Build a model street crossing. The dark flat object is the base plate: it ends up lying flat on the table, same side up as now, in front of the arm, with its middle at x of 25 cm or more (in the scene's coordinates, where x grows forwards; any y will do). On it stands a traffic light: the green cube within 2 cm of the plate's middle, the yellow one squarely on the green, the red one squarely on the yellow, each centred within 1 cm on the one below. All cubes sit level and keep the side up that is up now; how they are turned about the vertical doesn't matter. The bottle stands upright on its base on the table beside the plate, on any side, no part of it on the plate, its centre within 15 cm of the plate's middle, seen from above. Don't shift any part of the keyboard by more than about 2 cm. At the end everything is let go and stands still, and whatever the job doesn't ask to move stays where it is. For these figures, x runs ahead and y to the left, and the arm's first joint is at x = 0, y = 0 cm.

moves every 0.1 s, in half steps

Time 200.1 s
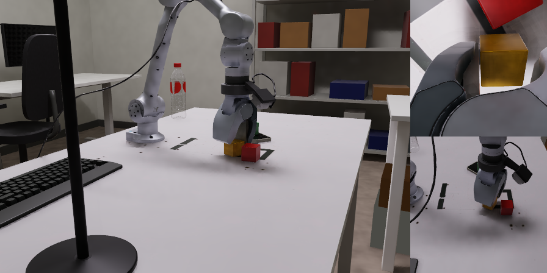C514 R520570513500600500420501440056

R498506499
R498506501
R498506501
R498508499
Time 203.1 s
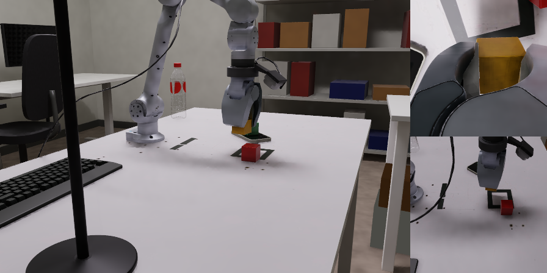C514 R526559524500600500446500416045

R553494625500406500490
R545492639500398500490
R532492640500400500490
R519494628500412500490
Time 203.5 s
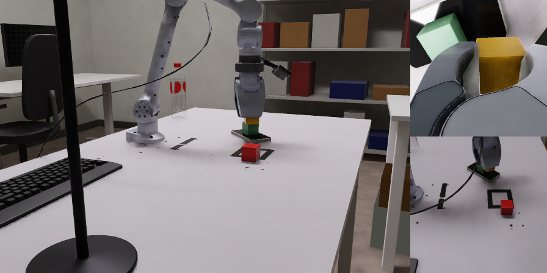C514 R533557550500600500513500401045

R507496604500430500490
R500496566500458500490
R501498527500484500490
R502498507
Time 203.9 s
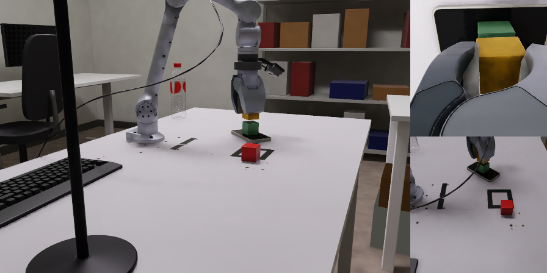C514 R534557562500600500538500408045

R502500501
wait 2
R500502500
R500504500
R500506500
R500506500
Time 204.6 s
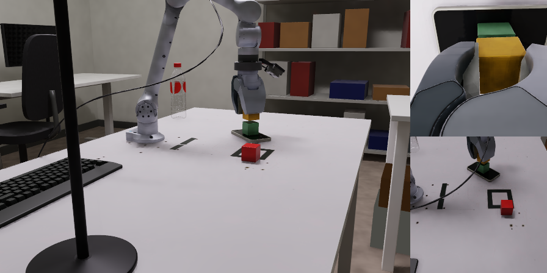C514 R534557562500600500538500408045

R498506499
R498506499
R500506500
R500506500
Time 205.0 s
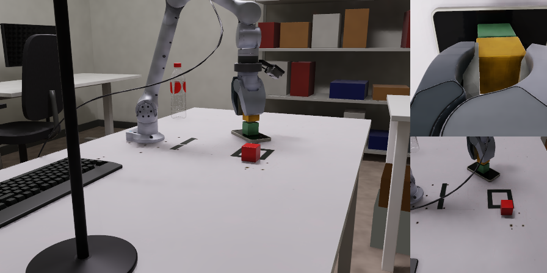C514 R534558562500600500538500408045

R500506500
hold
hold
hold
hold
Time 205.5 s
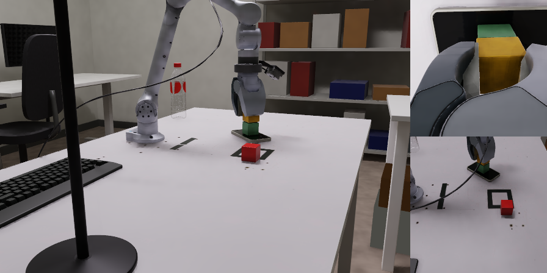C514 R534559562500600500538500408045

R500500500500500500514
R500500500500500500512
R500500500500500500511
hold
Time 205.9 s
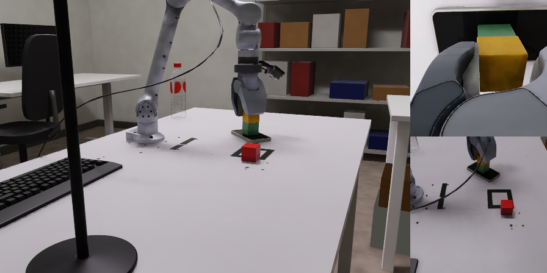C514 R534559562500600500538500408055

hold
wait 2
R497492503
R496484505
R501440504
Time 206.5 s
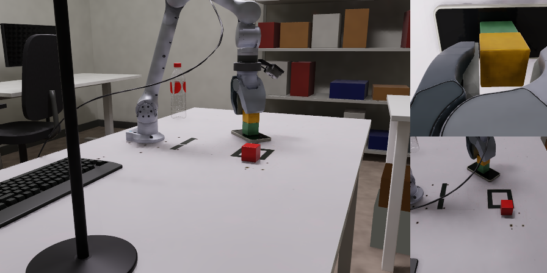C514 R533556562499600500539501408056

R501402502
R508430502
R506478502
hold
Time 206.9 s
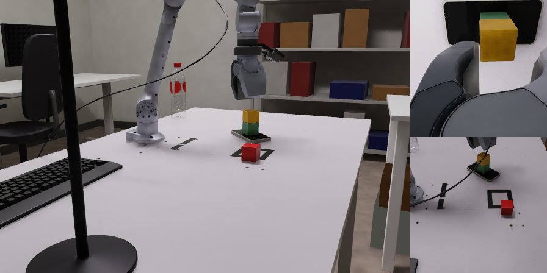C514 R534546563500600500539500408056

hold
R503502490500504500500
R509510467500514500500
R519520433500526500500
R519530400500538500500
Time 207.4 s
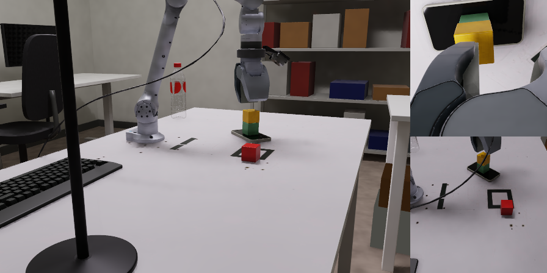C514 R536548554501600500527500404056

R514538375499548502500
R502544357499552502500
R488546347500554500500
R474544347500554500500
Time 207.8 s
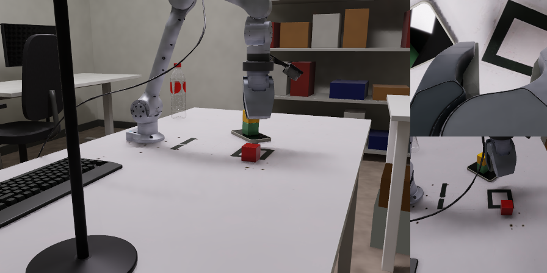C514 R537557526501600500492500400056

R462540361502550501500
R458536381502544501500
R461528408500536500500
R474518445500522500500
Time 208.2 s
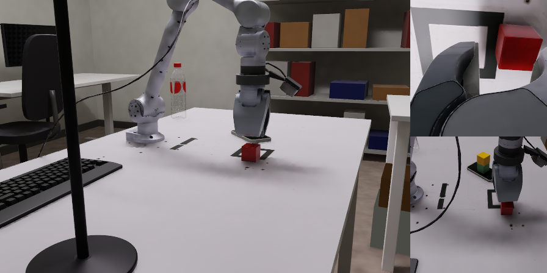C514 R530563504501600500466500406056

R487508478501508502500
R495502495
hold
hold
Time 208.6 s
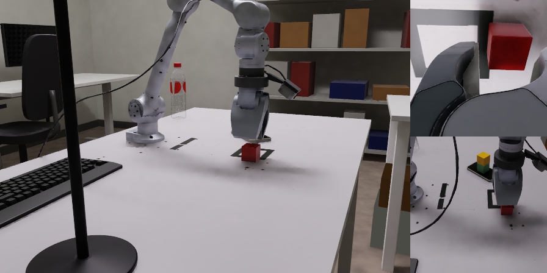C514 R528564503499600500464500407056

hold
R499500496499506498500
R496500491499514498500
R494500492500514500500
R497500495500506500500
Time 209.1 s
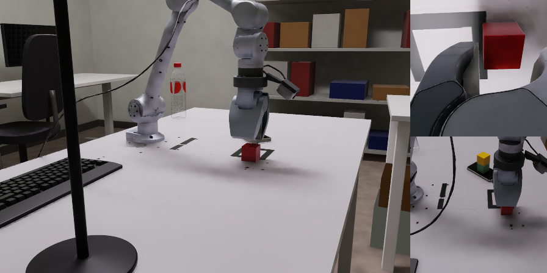C514 R528564502500600500457500410056

hold
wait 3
R500500500500498500500
R500500500500494500500
R500500500500492500500
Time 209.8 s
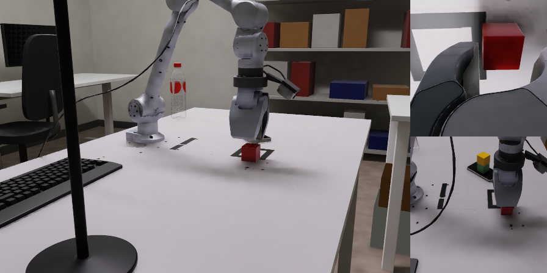C514 R528564501500600500460500408056

hold
hold
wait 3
R498500499500502500500
R500500500500506500500
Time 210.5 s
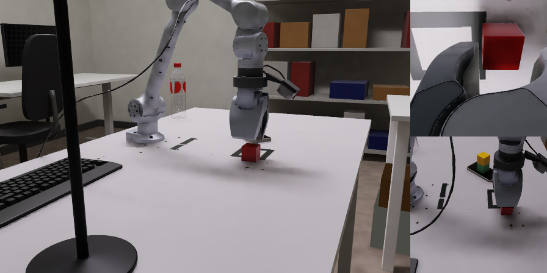C514 R528564501500600500461500408056

R500500500500508500500
hold
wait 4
R500500500500498500500
R500500500500494500500
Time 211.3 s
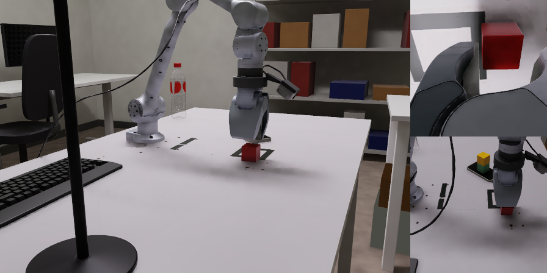C514 R528564501500600500458500409056

R500500500500492500500
hold
hold
hold
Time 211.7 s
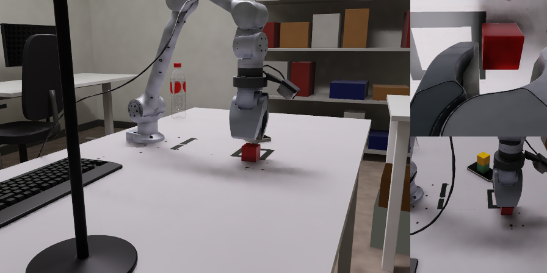C514 R528564501500600500461500408056

hold
hold
R500500500500502500500
R500500500500506500500
R500500500500508500500
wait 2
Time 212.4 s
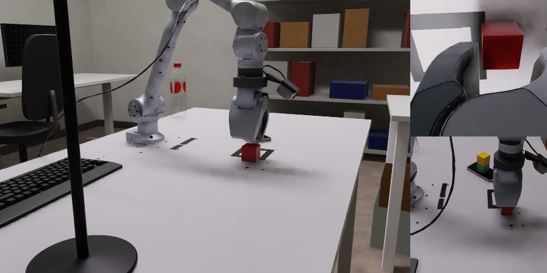C514 R528564501500600500458500409056

hold
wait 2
R500506500
R500512500
R499512502
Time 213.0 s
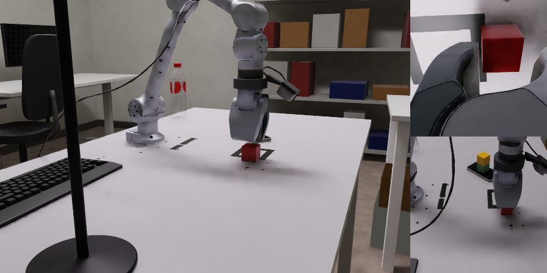C514 R528565501501600500457500410056

R498510501
R498512499
R498512499
R498512499
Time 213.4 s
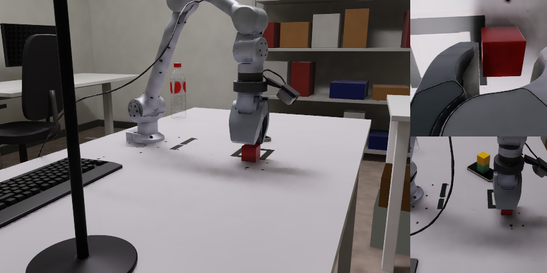C514 R528567501501600500457500410056

R498510499
R498510499
R498510499
R498508499
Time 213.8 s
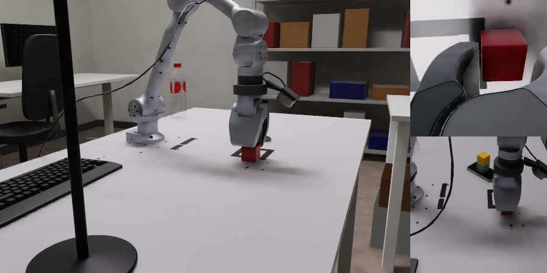C514 R528569501501600500457500410056

R498508499
R498506499
R498506499
R498506499
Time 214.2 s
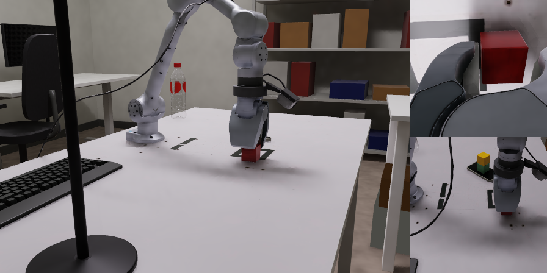C514 R528570501501600500457500410056

R498508499
R498506499
R498506499
R498506499
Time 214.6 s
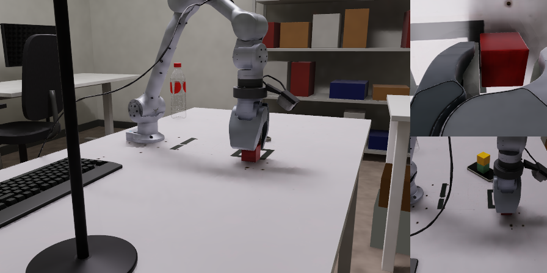C514 R528571501501600500457500410056

R498506499
R498506499
R498508499
R498506499
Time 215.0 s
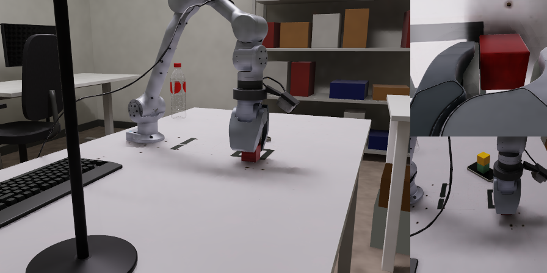C514 R528572501501600500457500410056

hold
hold
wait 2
R498500499502498501460
R500500500500500500460
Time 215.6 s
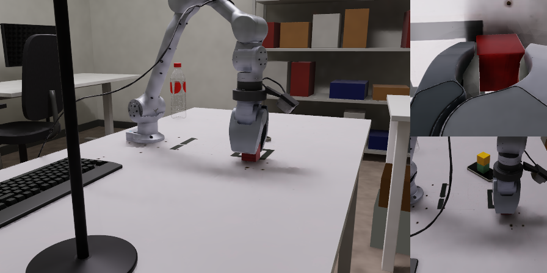C514 R527572500500600500458500409044

R502500501500500500460
R499500502500500500460
R499500502500500500460
hold
R499494502
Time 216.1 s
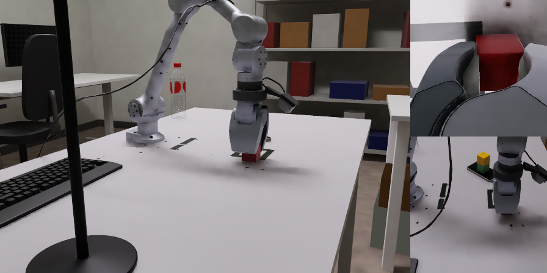C514 R527572500500600500458500409043

R499488502
R506450508500496500490
R510416515500494500490
R524400532499486498490
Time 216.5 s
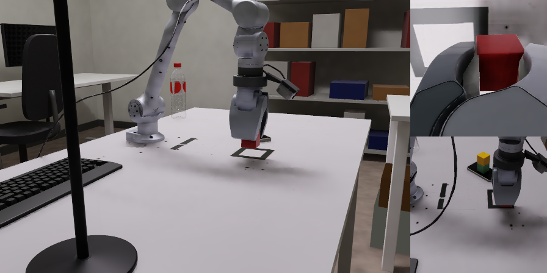C514 R528561503499600501460500408043

R532402548499480498490
R524440534499486498490
R512480510499494498490
hold
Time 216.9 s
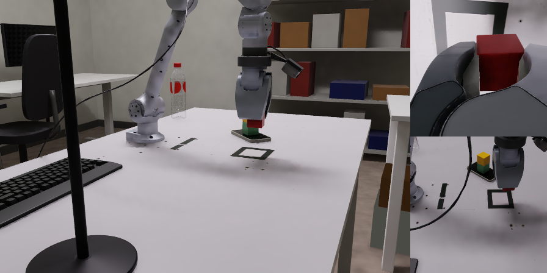C514 R531551508500600500468500405043

hold
hold
R505496512500496500490
R516494546500482500490
R527492590500466500490
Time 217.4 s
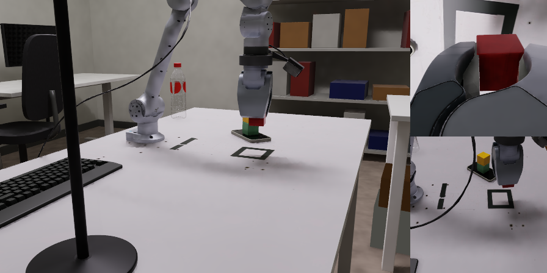C514 R533551514500600500475500403043

R529490628500452500490
R523488650500444500490
R510486658498440499490
R495486654498442499490
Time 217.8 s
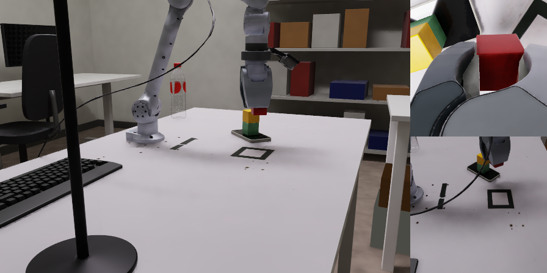C514 R536548543500600500513500401043

R483488636501448498490
R479492606500458500490
R484496566500472500490
R492498529500488500490
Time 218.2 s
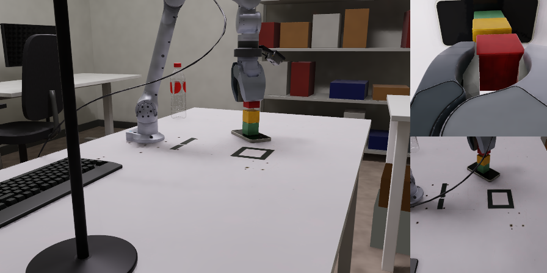C514 R533547561500600500537500407043

R498498508
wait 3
R500502500
R500504500
R500506500
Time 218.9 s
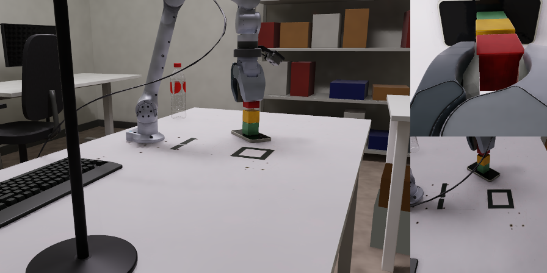C514 R533547561500600500538500407043

R500506500
R498506499
R498506499
R500504500
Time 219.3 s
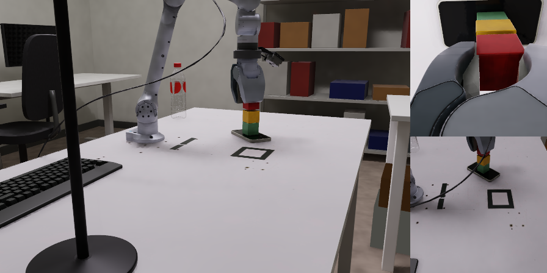C514 R533548561500600500538500407043

R500504500
R500506500
R498506499
hold
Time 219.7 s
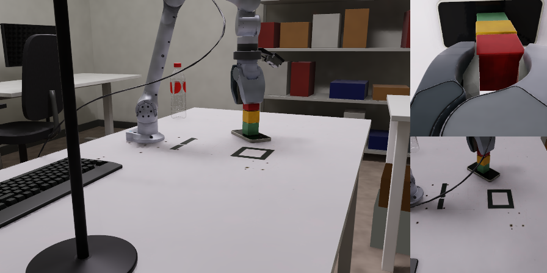C514 R533549561500600500538500407043

hold
hold
hold
R500500500500500500514
R500500500500500500512
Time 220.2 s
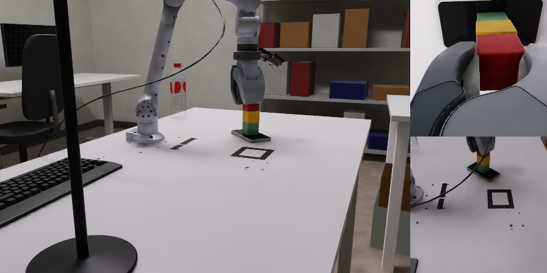C514 R533549561500600500538500407048

R500500500500500500510
hold
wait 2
R499492504
R498484506
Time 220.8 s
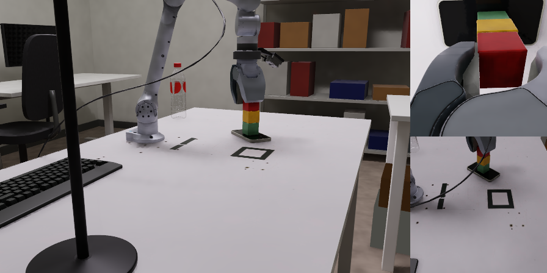C514 R533548562500600500538500407053

R500456506
R501436504501498498500
R506428510501496490500
R506428516502496486500
